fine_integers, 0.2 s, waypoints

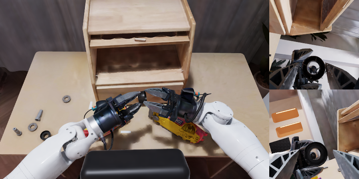R 386 -58 258, 18 95 26, 95 -10 -30, 62. L 382 -26 258, 51 -84 18, 9 26 96, 45. Camera -4 2 853, 58 -2 -81, -2 -100 1
38576,-5754,25760,-12184,-7161,-12155,6174,38224,-2599,25756,12978,5156,2753,4456

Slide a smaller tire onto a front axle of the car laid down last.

38609,-5291,25842,-12157,-7204,-12205,6206,38305,-2612,25766,12972,5160,2747,0
